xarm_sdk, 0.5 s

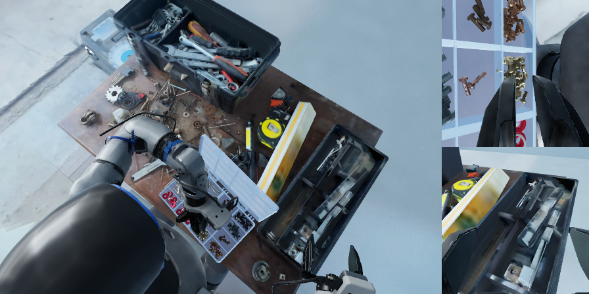R 228 -277 142, 89 36 -27, 36 -93 -4, 82. L 80 -30 35, -51 -43 -75, -85 13 51, 14. Camera 116 -68 680, 26 19 -95, 60 -80 0
right.set_servo_cartesian([228.1, -277.5, 142.2, -171.2, -73.8, 12.6])
right.set_gripper_position(849)
left.set_servo_cartesian([79.7, -29.8, 34.8, 145.9, -25.8, -82.2])
left.set_gripper_position(145)

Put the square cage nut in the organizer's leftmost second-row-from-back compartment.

right.set_servo_cartesian([212.4, -276.3, 136.3, -174.2, -69.2, 15.9])
right.set_gripper_position(289)
left.set_servo_cartesian([90.9, -6.2, 53.7, 145.9, -27.7, -80.5])
left.set_gripper_position(130)
